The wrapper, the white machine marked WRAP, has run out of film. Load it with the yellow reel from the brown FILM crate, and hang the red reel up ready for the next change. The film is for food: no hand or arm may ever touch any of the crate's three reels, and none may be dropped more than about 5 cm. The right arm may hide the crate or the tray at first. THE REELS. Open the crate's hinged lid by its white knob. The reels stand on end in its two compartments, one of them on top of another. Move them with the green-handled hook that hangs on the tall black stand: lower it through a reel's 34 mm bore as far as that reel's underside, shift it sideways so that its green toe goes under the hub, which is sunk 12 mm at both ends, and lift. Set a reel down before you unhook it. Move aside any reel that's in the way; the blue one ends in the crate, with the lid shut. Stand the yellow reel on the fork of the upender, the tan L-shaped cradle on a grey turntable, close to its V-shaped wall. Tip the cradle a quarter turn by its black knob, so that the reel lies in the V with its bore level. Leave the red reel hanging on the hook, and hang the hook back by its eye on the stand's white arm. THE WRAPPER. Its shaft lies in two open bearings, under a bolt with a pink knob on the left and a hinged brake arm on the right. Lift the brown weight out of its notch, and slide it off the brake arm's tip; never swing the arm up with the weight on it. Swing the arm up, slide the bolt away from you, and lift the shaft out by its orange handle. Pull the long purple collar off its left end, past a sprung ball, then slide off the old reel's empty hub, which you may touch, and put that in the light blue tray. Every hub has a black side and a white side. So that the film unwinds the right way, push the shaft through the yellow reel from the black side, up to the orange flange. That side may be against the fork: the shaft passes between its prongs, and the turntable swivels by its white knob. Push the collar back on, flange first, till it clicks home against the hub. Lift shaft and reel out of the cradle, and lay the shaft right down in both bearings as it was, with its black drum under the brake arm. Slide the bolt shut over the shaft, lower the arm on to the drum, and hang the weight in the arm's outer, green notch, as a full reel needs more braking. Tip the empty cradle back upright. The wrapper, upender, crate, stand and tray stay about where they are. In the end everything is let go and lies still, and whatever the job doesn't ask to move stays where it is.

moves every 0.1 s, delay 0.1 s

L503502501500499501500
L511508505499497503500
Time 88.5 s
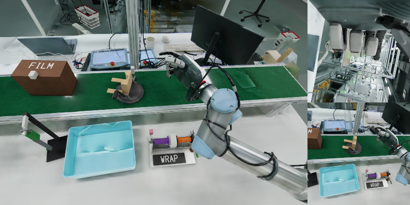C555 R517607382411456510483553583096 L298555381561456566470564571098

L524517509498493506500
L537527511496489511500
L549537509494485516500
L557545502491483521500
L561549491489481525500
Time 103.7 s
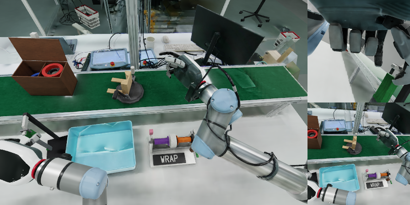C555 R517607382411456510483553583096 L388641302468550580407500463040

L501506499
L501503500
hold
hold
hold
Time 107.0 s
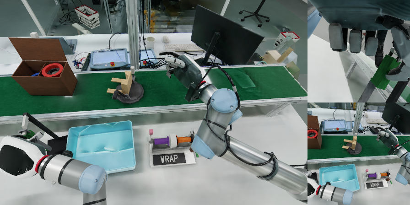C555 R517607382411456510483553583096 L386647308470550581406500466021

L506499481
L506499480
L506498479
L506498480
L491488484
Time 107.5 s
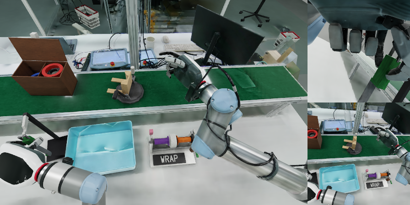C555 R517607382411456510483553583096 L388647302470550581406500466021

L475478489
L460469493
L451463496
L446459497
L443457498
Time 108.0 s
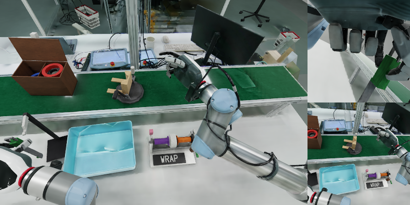C555 R517607382411456510483553583096 L380641299470550581406500466021

L442456499
L441456499
L441456499
L441456499
L441456499
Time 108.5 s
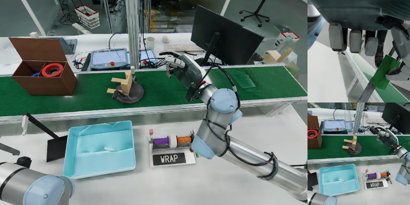C555 R517607382411456510483553583096 L363628298470550581406500466021

L441456499
L441456499
L441456498
L441457498
L441457498
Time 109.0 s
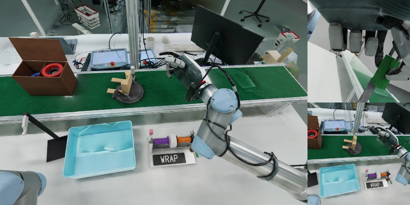C555 R517607382411456510483553583096 L345615298470550581406500466021

L441457498
L441456498500499500490
L441456498
L441456498
L456457511500505500490
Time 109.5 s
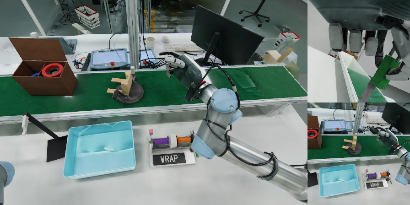C555 R517607382411456510483553583096 L327603298470550581406500465021

L471458523501511500490
L486459535501516500490
L495460543501520500490
L500460547501522501490
L502459549501523501490
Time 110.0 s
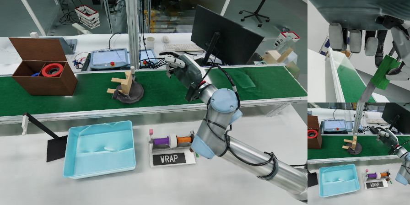C555 R517607382411456510483553583096 L319591305480551584403501476021

L503458550501523502490
L504457551501523502490
L504456553502524502490
L505455555501525502490
L506453556501526502490
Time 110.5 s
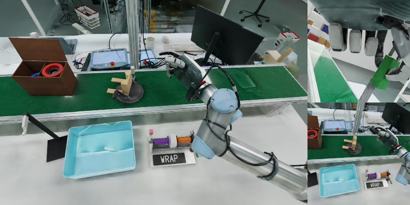C555 R517607382411456510483553583096 L319581319499551586400502498021

L507452557501526503490
L506461543501520503490
L505472529501514503490
L503483516501508502490
L502491508501504501490
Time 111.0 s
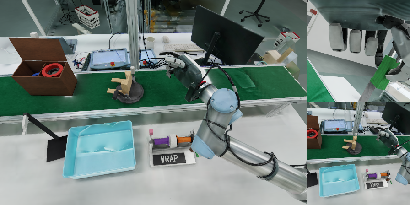C555 R517607382411456510483553583096 L320570333518550585402501520021

L501496504
L501498502
hold
hold
hold
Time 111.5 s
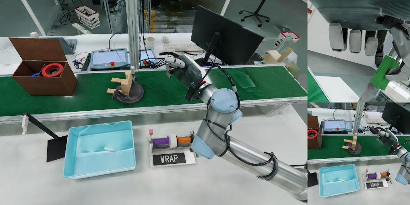C555 R517607382411456510483553583096 L321568335520549585403500523021

hold
L506503506499502500490
L524507525499509499490
L553513550499518498490
L587519576499530498490
L577517566499526498490
L602519576499533499490
L622520579499538499490
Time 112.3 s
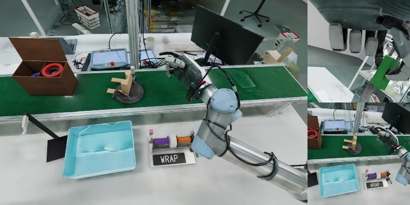C555 R517607382411456510483553583096 L336572350536550579409502541021

L602516563500532500490
L618516562500536500490
L622514554501536501490
L597511540501529501490
L594509533501527501490
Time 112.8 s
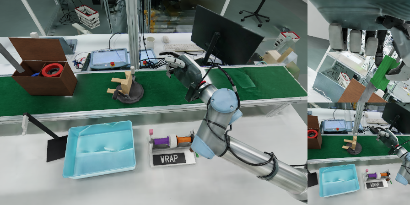C555 R517607382411456510483553583096 L369577370562550561429502570021

L573507523501521501490
L552505515501515501490
L533503509501510501490
L518502504501505501490
L509501502
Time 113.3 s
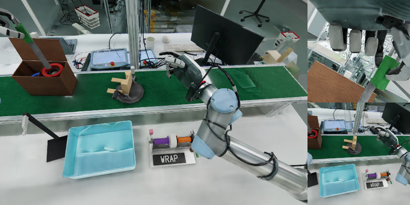C555 R517607382411456510483553583096 L390579377573550548445501583021

L505501501
L503501500
hold
hold
hold
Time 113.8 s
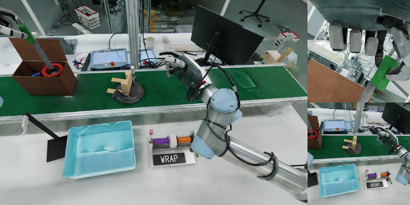C555 R517607382411456510483553583096 L391579377573550547446500584021

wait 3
L497506501500499500490
L495511502500497500490
L495512502500497500490
L496516502
L498518501
L499521501
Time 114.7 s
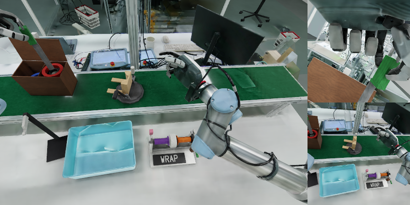C555 R517607382411456510483553583096 L391582377572550548444500583021

L499523500
L500525500
L500522500
L500522500
L500522500
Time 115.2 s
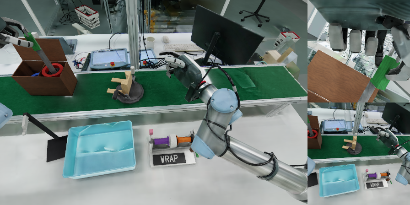C555 R517607382411456510483553583096 L391588377572550549444500583021

L499523500
L499524500
L499525500
L499523501
L499520501
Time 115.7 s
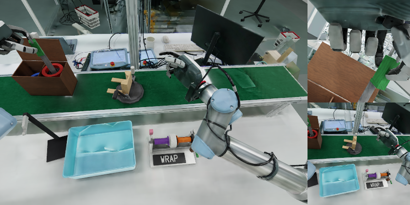C555 R517607382411456510483553583096 L391595377572550549444500583021

L499516501
L499513501
L499510500
L499507500
L499505500
